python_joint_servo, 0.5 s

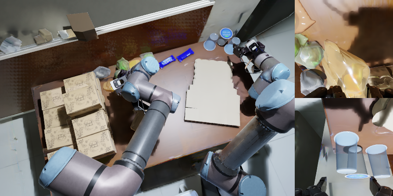R joints 41 -56 114 -196 -49 -30, 667 -600 123, 87 0 -50, -1 100 0, 79. L joints 48 -59 86 -100 -59 -120, 622 108 108, 16 55 -82, -96 28 0, 38. Camera 215 66 1146, 28 -9 -95, -30 -96 0
right.servo_j([0.721, -0.974, 1.995, -3.429, -0.863, -0.520])
right.gripper.move(0.079)
left.servo_j([0.833, -1.037, 1.505, -1.742, -1.038, -2.090])
left.gripper.move(0.038)

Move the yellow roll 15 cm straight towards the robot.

right.gripper.move(0.080)
left.servo_j([0.806, -1.049, 1.595, -1.797, -1.051, -2.136])
